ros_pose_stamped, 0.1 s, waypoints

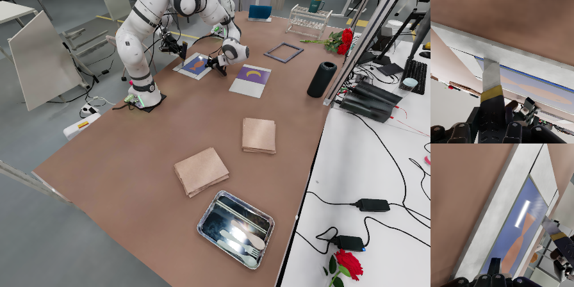R 119 -36 23, -88 -4 -48, -41 -46 79, 0. L -61 -75 76, 87 -25 -42, 8 93 -37, 32. Camera 819 -1102 767, -30 51 -80, 87 50 -1
right_pose: {position: {x: 0.1188, y: -0.0358, z: 0.0228}, orientation: {x: 0.740, y: -0.440, z: -0.425, w: 0.280}}
right_gripper: {position: 0.0000}
left_pose: {position: {x: -0.0607, y: -0.0752, z: 0.0758}, orientation: {x: -0.059, y: 0.841, z: -0.182, w: 0.507}}
left_gripper: {position: 0.0324}

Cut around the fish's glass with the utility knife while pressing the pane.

right_pose: {position: {x: 0.1155, y: -0.0342, z: 0.0069}, orientation: {x: 0.741, y: -0.444, z: -0.417, w: 0.283}}
left_pose: {position: {x: -0.0547, y: -0.0424, z: 0.0732}, orientation: {x: -0.071, y: 0.843, z: -0.183, w: 0.501}}
left_gripper: {position: 0.0000}
